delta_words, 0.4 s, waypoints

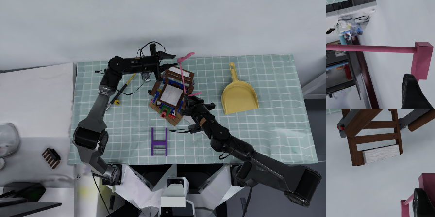R 53 769 285, -40 42 82, -90 -34 -27, 14. L -7 708 418, 90 34 28, -18 -30 94, 25. Camera 1062, -6 95 30, 100 6 0

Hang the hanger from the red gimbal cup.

R tipaway 0 close 14 L left 16 up 6 near 3 tipaway 1 open 1
